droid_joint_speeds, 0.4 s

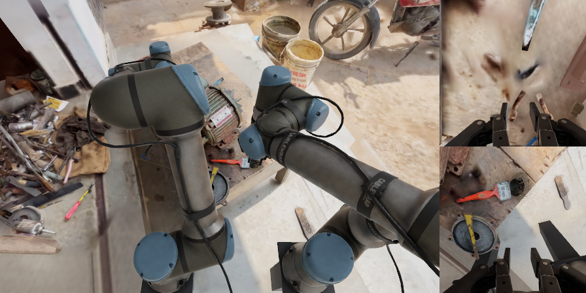R joints -51 -79 -123 -77 104 54, 309 -61 176, -25 7 -97, -27 -96 0, 34. L joints -74 -126 -87 -74 91 45, 611 261 28, -26 -9 -96, -45 -87 21, 37. Camera -112 49 933, 53 1 -85, 1 -100 -1

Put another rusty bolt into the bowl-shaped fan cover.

[0.00, 0.00, 0.00, 0.00, 0.00, 0.00, 0.61, 0.01, 0.01, -0.05, 0.06, -0.03, 0.00, 0.59]
